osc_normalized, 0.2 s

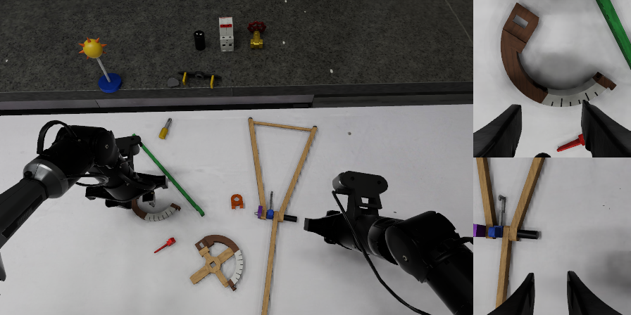R 260 -208 124, 40 14 -91, -11 -97 -19, 21. L 344 168 74, -1 -8 -100, 8 -99 8, 45. Camera 91 -23 710, 48 -2 -88, -5 -100 0

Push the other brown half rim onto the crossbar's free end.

[0.000, 0.000, 0.000, 0.000, 0.000, 0.000, 0.57, 0.016, 0.052, -0.018, 0.035, 0.015, 0.154, 0.08]
